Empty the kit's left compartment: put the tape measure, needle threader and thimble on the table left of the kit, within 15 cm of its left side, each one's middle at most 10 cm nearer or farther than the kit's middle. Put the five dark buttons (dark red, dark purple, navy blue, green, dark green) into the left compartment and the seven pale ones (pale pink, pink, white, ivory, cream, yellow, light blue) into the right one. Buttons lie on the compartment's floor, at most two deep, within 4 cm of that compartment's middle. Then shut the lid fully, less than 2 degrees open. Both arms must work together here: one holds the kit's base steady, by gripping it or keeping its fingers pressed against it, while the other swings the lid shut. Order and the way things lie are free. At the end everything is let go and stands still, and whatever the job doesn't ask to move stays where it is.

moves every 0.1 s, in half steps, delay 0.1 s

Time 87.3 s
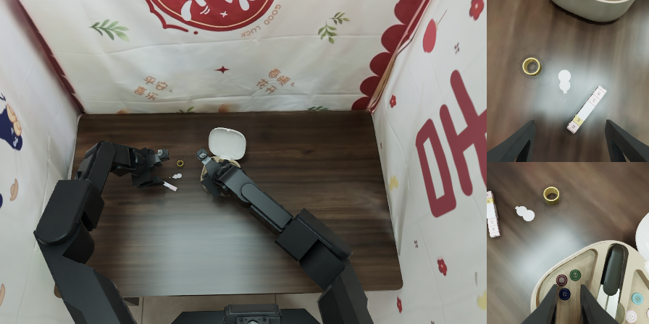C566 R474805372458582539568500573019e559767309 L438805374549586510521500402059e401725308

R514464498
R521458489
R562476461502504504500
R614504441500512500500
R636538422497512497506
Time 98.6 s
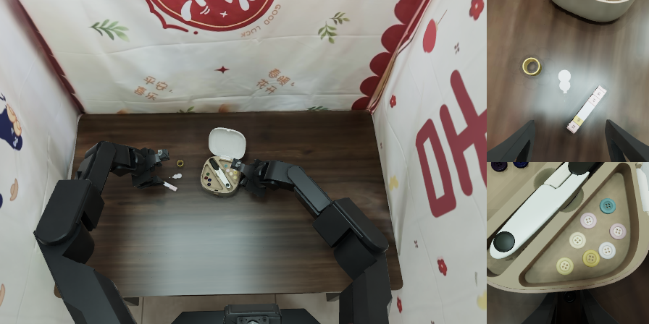C566 R499816372447583518530499595015e579758312 L438805374549586510521500402059e401725308

R504510500497502497492
R508504499
R508504499
R509506501
R509504501
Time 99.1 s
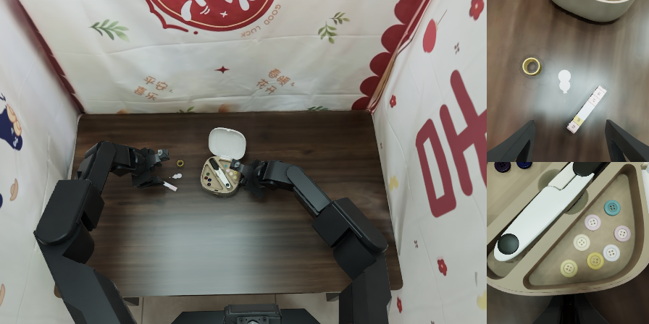C566 R499816372448584517530499595009e579758312 L438805374549586510521500402059e401725308

R509504501
R509506501
R508506499
R509506501
R506504499
R504504500
R504504498
R504504498
R502504499
hold
R502504499
R502504499
R502504499
R504504498
R504504498
hold
R506488498
R509472496
R508440499
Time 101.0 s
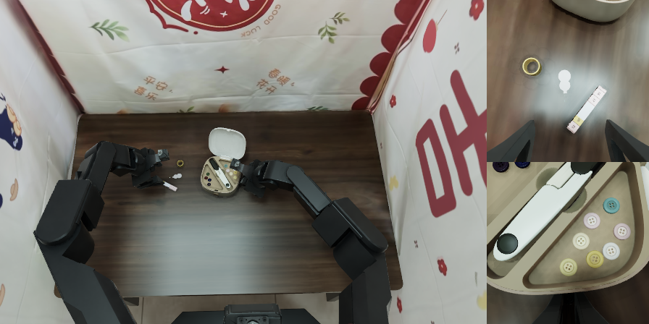C566 R499816370449585515531501595009e580758312 L438805374549586510521500402059e401725308

R512412503506500504500
R506394515509500507500
R500394515509498505500
R491420515509502505500
R485434522511504506500
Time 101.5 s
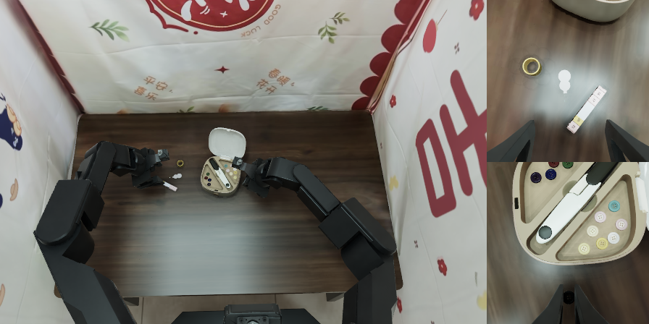C566 R501805367450586513531504595009e583758311 L438805374549586510521500402059e401725308

R466450512510516504500
R444454506509528505500
R412456492510528509500
R383468476509528511500
R387474474507526512500e414552482
